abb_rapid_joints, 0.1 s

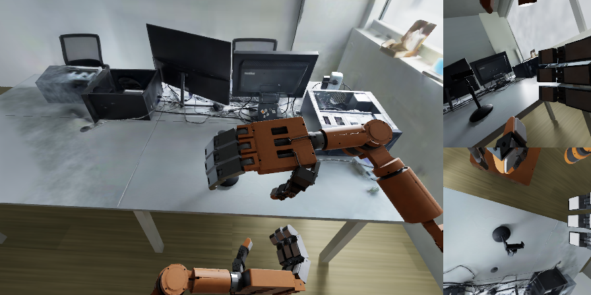R joints 151 -66 -128 -77 125 71 -83, 436 -100 302, 23 -14 -96, -70 -71 -7, 114, tips -129 -30 147, -226 -162 112, -204 -195 108, -176 -221 95. L joints -76 -105 -59 85 -51 -53 2, 371 -120 86, 98 18 -1, 17 -89 42, 61, tips -134 57 131, -155 126 130, -129 152 129, -104 177 117. Torso joints 599. Base. Camera 82 2 764, 73 0 -68, 0 -100 1
T_ROB_R: MoveAbsJ [150.6,-66.4,-128.0,-76.6,124.9,70.6,-82.7], vmax, fine, tool0;
T_ROB_R: g_MoveTo 114.0;
T_ROB_R: Set_thumb [-128.7,-29.8,147.5];
T_ROB_R: Set_index [-225.7,-161.9,111.5];
T_ROB_R: Set_middle [-203.6,-194.7,107.9];
T_ROB_R: Set_ring [-176.1,-220.9,95.2];
T_ROB_L: MoveAbsJ [-75.6,-104.7,-59.3,85.0,-50.7,-53.4,2.0], vmax, fine, tool0;
T_ROB_L: g_MoveTo 61.1;
T_ROB_L: Set_thumb [-133.7,56.6,131.1];
T_ROB_L: Set_index [-154.6,126.0,129.9];
T_ROB_L: Set_middle [-128.6,152.0,128.7];
T_ROB_L: Set_ring [-104.2,177.4,117.2];
Set_torso [599.1];
Set_base [0.0,0.0,0.0];

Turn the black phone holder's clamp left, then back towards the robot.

T_ROB_R: Set_thumb [-128.9,-30.0,147.3];
T_ROB_R: Set_index [-225.4,-161.8,111.9];
T_ROB_R: Set_middle [-202.9,-194.3,108.7];
T_ROB_R: Set_ring [-176.0,-220.8,95.4];
T_ROB_L: g_MoveTo 60.7;
T_ROB_L: Set_thumb [-133.6,56.7,131.1];
T_ROB_L: Set_index [-155.0,126.3,129.8];
T_ROB_L: Set_middle [-129.0,152.4,128.6];
T_ROB_L: Set_ring [-104.5,177.7,117.1];
Set_base [9.3,3.3,0.0];
